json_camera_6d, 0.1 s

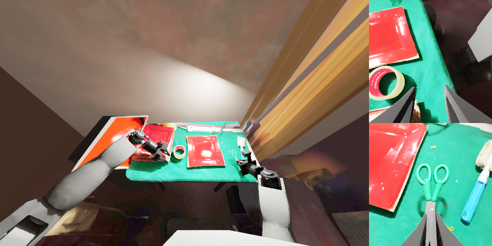R 361 258 688, -19 -4 98, 96 -22 18, 12. L -102 205 606, 69 63 36, -28 69 -67, 40. Base. Camera 742, -1 -69 -72
{"right": {"position": [0.361, 0.258, 0.688], "rotation": [-0.208, -0.975, -0.075, 0.960, -0.218, 0.177], "gripper": 0.012}, "left": {"position": [-0.102, 0.205, 0.606], "rotation": [0.673, -0.358, -0.647, -0.279, 0.687, -0.671], "gripper": 0.040}, "base": [0.000, 0.000, 0.000]}

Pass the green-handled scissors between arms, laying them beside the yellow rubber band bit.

{"right": {"position": [0.366, 0.265, 0.699], "rotation": [-0.192, -0.979, -0.063, 0.966, -0.200, 0.162], "gripper": 0.006}, "left": {"position": [-0.102, 0.205, 0.606], "rotation": [0.672, -0.359, -0.647, -0.280, 0.687, -0.671], "gripper": 0.040}, "base": [0.000, 0.000, 0.000]}
